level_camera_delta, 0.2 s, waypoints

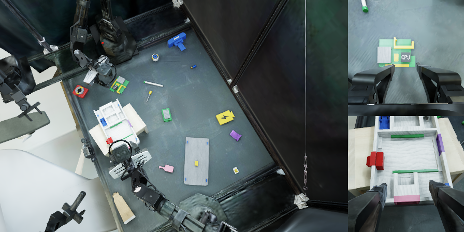R -188 860 147, -40 53 74, 88 -2 48, 48. L -313 991 485, 41 89 -22, -47 -1 -88, 38. Camera 1037, 0 95 30, 100 0 0

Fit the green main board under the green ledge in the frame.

R493507503500499501501 L513525493500500499499
